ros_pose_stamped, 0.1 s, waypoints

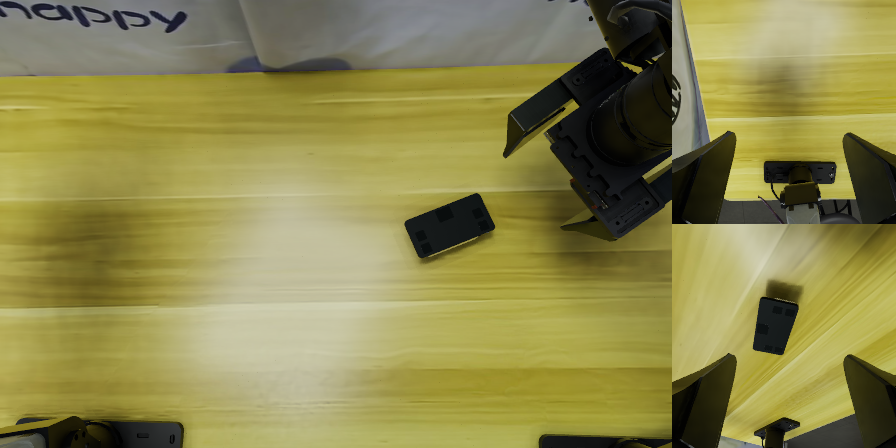R 295 -179 150, 10 -4 -99, -81 -58 -6, 87. L 275 349 306, 48 0 -88, 0 -100 0, 87. Camera 138 16 605, 23 3 -97, 3 -100 -2
right_pose: {position: {x: 0.2946, y: -0.1789, z: 0.1502}, orientation: {x: -0.888, y: 0.456, z: -0.055, w: 0.003}}
right_gripper: {position: 0.0870}
left_pose: {position: {x: 0.2750, y: 0.3492, z: 0.3064}, orientation: {x: -0.969, y: -0.002, z: -0.246, w: 0.001}}
left_gripper: {position: 0.0870}

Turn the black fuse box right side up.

right_pose: {position: {x: 0.2932, y: -0.1471, z: 0.1108}, orientation: {x: -0.842, y: 0.539, z: -0.003, w: -0.001}}
